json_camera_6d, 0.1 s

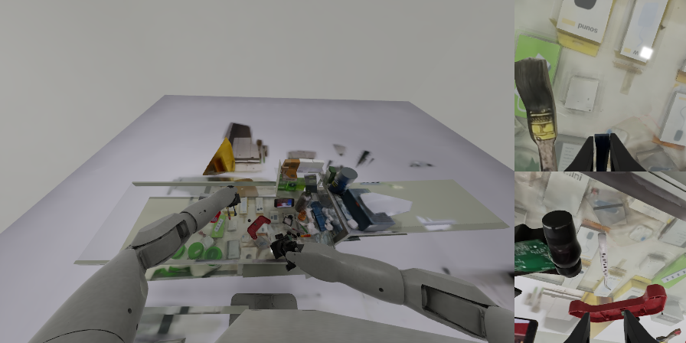R 103 394 772, -18 35 92, -90 33 -30, 24. L -169 229 1009, -7 51 86, 95 -22 20, 11. Base. Camera 941, 1 -66 -75
{"right": {"position": [0.103, 0.394, 0.772], "rotation": [0.405, 0.878, -0.256, -0.897, 0.326, -0.299], "gripper": 0.024}, "left": {"position": [-0.169, 0.229, 1.009], "rotation": [-0.289, -0.832, 0.473, 0.955, -0.216, 0.204], "gripper": 0.011}, "base": [0.000, 0.000, 0.000]}

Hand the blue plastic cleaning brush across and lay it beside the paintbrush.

{"right": {"position": [0.104, 0.398, 0.771], "rotation": [0.427, 0.865, -0.264, -0.885, 0.341, -0.316], "gripper": 0.024}, "left": {"position": [-0.170, 0.232, 1.013], "rotation": [-0.289, -0.832, 0.473, 0.955, -0.216, 0.204], "gripper": 0.000}, "base": [0.000, 0.000, 0.000]}
